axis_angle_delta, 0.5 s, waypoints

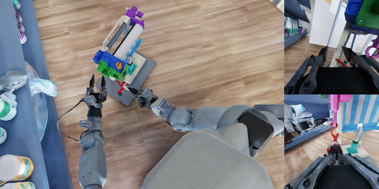R 427 -190 189, 95 13 -29, 14 -99 0, 1. L 557 -125 239, 64 -76 12, -75 -58 32, 48. Camera 116 44 1433, 19 -20 -96, -72 -69 0

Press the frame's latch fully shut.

right position: 0.0 0.0 -0.6; rotation: -0.39 -0.86 0.33 0.1; gripper: 0.0
left position: 0.0 0.0 0.0; gripper: 4.8
